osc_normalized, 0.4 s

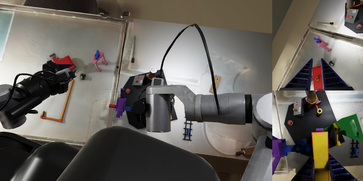R 292 -21 154, 23 4 -97, 22 -98 1, 30. L 315 332 216, 77 -22 -61, -59 -61 -53, 23. Camera 140 -1 973, 23 9 -97, 35 -94 0

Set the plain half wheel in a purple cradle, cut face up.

[-0.002, -0.001, -0.058, 0.000, 0.000, 0.000, 0.99, 0.000, 0.000, 0.000, 0.000, 0.000, 0.000, 0.56]
